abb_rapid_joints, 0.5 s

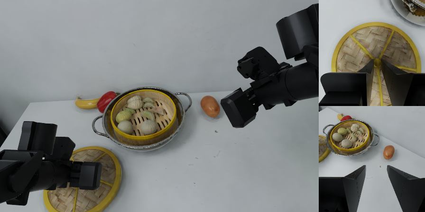R joints 13 82 69 -37 -13 -15, 367 -165 221, 56 38 -74, 55 -83 0, 40. L joints -7 79 34 -17 0 0, 298 258 56, 47 -6 -88, -13 -99 0, 11. Camera 35 3 549, 71 3 -70, -3 -100 -8
T_ROB_R: MoveAbsJ [13.4,81.9,69.3,-36.8,-13.4,-15.1], vmax, fine, tool0;
T_ROB_R: g_MoveTo 40.5;
T_ROB_L: MoveAbsJ [-7.4,78.6,34.4,-17.1,-0.2,0.1], vmax, fine, tool0;
T_ROB_L: g_MoveTo 11.1;

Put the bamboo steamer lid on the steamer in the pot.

T_ROB_R: g_MoveTo 40.4;
T_ROB_L: MoveAbsJ [-7.2,77.1,35.2,-19.9,-0.1,0.3], vmax, fine, tool0;
T_ROB_L: g_MoveTo 0.0;
